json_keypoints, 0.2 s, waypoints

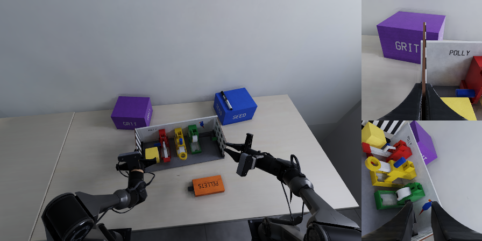R 281 -174 220, 64 71 -29, 61 -24 76, 19. L 324 212 151, 94 13 -31, 13 -99 -1, 4. Camera -77 17 874, 62 -1 -79, -6 -100 -3
{"right": {"points": [204.1, -258.8, 254.9, 269.2, -168.9, 205.4, 293.1, -178.3, 235.3]}, "left": {"points": [211.0, 196.2, 188.2, 325.7, 199.8, 151.1, 322.6, 223.4, 151.4]}}

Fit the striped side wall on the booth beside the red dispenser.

{"right": {"points": [204.3, -258.7, 254.7, 269.1, -168.5, 205.1, 293.4, -178.2, 235.4]}, "left": {"points": [208.7, 196.0, 183.5, 323.4, 201.0, 147.3, 320.8, 220.8, 147.4]}}
